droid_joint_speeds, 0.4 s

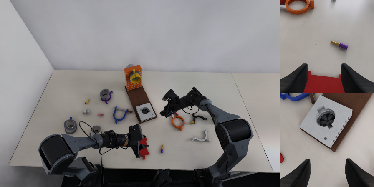R joints 9 101 -63 44 48 -64, 328 -86 112, 11 56 -82, 80 -54 -26, 49. L joints -49 83 -20 64 -24 -43, 150 26 91, 19 -72 -67, -96 -28 3, 45. Camera -117 41 929, 57 2 -82, 3 -100 0

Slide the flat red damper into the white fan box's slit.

[-0.19, -0.05, 0.30, 0.51, 0.07, -0.68, 0.44, -0.29, -0.17, 0.22, -0.12, 0.16, 0.03, 0.61]
